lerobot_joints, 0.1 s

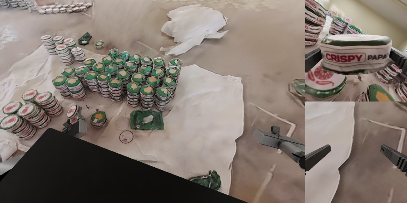R joints 113 -78 -87 -76 16 52 -9, 657 -386 162, 75 1 -67, 2 -100 1, 92. L joints -64 -73 110 -75 -70 -68 8, 438 633 129, 82 57 3, 48 -71 52, 88. Torso joints 16. Base. Head 20 52. Camera 142 23 848, 58 22 -79, 34 -94 -1
{"right_j1.pos": 112.7, "right_j2.pos": -78.1, "right_j3.pos": -86.6, "right_j4.pos": -76.4, "right_j5.pos": 16.2, "right_j6.pos": 52.1, "right_j7.pos": -9.4, "right_grip.pos": 100, "left_j1.pos": -63.9, "left_j2.pos": -73.1, "left_j3.pos": 110.5, "left_j4.pos": -75.0, "left_j5.pos": -70.4, "left_j6.pos": -67.6, "left_j7.pos": 7.7, "left_grip.pos": 96, "t1.pos": 16.5, "forward.pos": 0.0, "left.pos": 0.0, "turn_left.pos": 0.0, "pan.pos": 20.0, "tilt.pos": 52.0}

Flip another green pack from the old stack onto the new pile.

{"right_j1.pos": 112.7, "right_j2.pos": -78.1, "right_j3.pos": -86.6, "right_j4.pos": -76.4, "right_j5.pos": 16.2, "right_j6.pos": 52.1, "right_j7.pos": -9.4, "right_grip.pos": 100, "left_j1.pos": -66.6, "left_j2.pos": -75.0, "left_j3.pos": 109.5, "left_j4.pos": -67.8, "left_j5.pos": -68.6, "left_j6.pos": -69.6, "left_j7.pos": 20.4, "left_grip.pos": 51, "t1.pos": 16.5, "forward.pos": 0.0, "left.pos": 0.0, "turn_left.pos": 0.0, "pan.pos": 19.8, "tilt.pos": 51.9}
